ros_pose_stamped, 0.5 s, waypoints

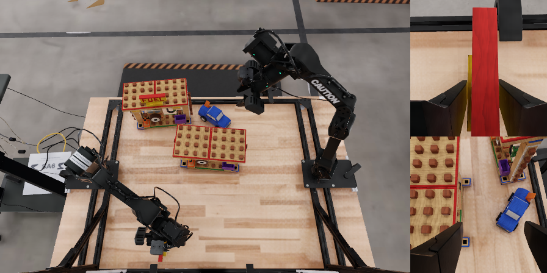R 167 -101 357, 3 55 -84, 100 -8 -2, 53. L -287 177 42, -50 1 -87, 2 100 0, 24. Camera -296 6 1050, 42 1 -91, 0 -100 -1
right_pose: {position: {x: 0.1671, y: -0.1015, z: 0.3572}, orientation: {x: -0.707, y: -0.647, z: -0.204, w: 0.200}}
right_gripper: {position: 0.0528}
left_pose: {position: {x: -0.2866, y: 0.1770, z: 0.0423}, orientation: {x: -0.010, y: -0.966, z: -0.003, w: 0.258}}
left_gripper: {position: 0.0239}

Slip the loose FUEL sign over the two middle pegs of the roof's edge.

right_gripper: {position: 0.0520}
left_pose: {position: {x: -0.2868, y: 0.1768, z: 0.2011}, orientation: {x: 0.196, y: -0.945, z: 0.053, w: 0.255}}
left_gripper: {position: 0.0101}
